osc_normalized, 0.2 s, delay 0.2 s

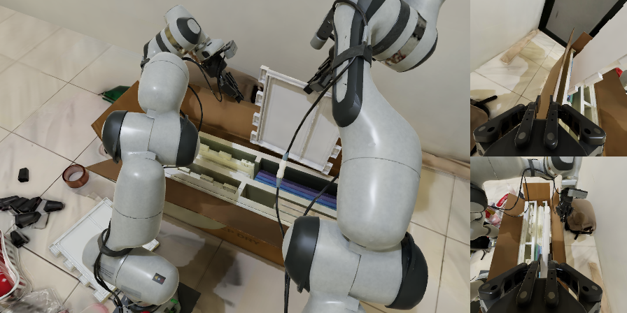R 552 -5 682, -2 47 -88, 100 0 -3, 17. L 648 240 446, -8 -72 -69, -85 -31 43, 25. Camera -109 -115 1282, 52 25 -82, 44 -90 0

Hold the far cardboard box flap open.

[-0.002, 0.003, 0.002, 0.008, 0.002, 0.000, 1.00, 0.020, -0.002, -0.024, 0.002, 0.040, 0.042, 0.47]
